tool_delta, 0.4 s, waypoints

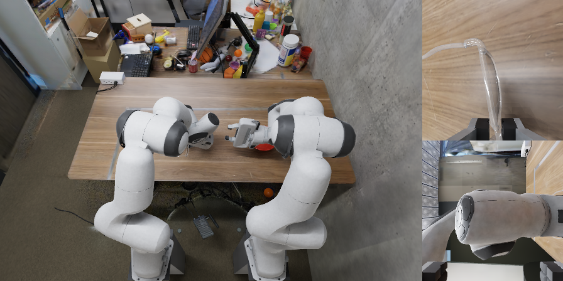R 88 953 633, -100 -9 1, -9 100 0, 78. L -119 1146 678, -49 87 1, 87 49 -1, 10. Camera 1176, 1 85 53, 100 -1 0

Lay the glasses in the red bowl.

R500500500500500500499 L498499497500500500490
